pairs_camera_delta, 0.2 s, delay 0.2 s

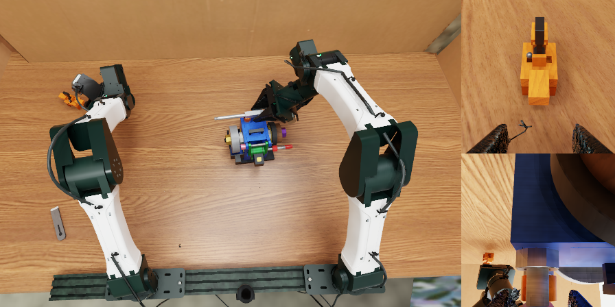R 73 -110 731, -73 33 59, 13 93 -36, 27. L -451 -166 841, -83 -10 56, 34 -88 34, 34. Camera 785, 1 -37 -93

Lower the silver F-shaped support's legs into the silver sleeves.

R: position x=+22 y=-12 z=-23 rotation rx=+0.6 ry=-1.1 rz=-0.1 grip=+1 | L: rotation rx=+0.0 ry=-0.1 rz=-0.1 grip=+1
